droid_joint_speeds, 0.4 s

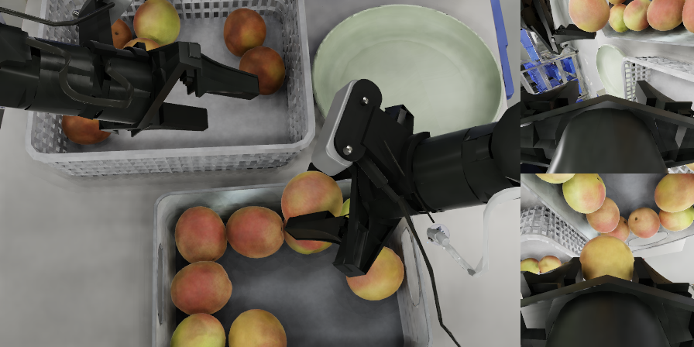R joints 23 89 -62 49 47 -72, 287 -33 142, 18 69 -70, -94 33 8, 50. L joints -12 100 -75 -63 59 19, 367 53 176, 20 -82 -54, 12 57 -81, 74. Camera 3 1 726, 47 2 -88, 1 -100 -2

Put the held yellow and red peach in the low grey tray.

[0.23, -0.14, 0.02, -0.69, 0.02, 1.04, 0.46, -0.05, 0.37, -0.53, 0.40, -0.07, -0.16, 0.12]
